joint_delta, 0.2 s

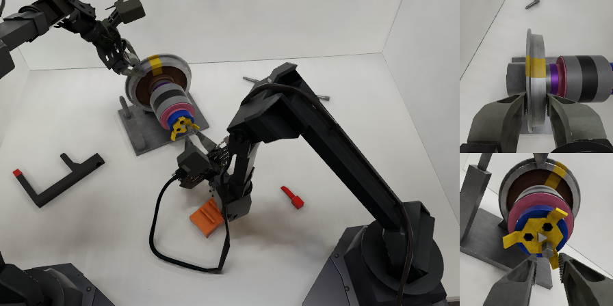R joints 56 49 37 37 -88 -33, 354 18 101, 95 32 1, 28 -83 48, 20. L joints -7 31 -11 -31 62 77, 514 124 182, 13 -47 -87, -95 -30 1, 23. Camera -119 -3 715, 56 -8 -83, -15 -99 -1

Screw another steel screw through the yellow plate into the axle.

R499495504497500501501 L499503495506500499477
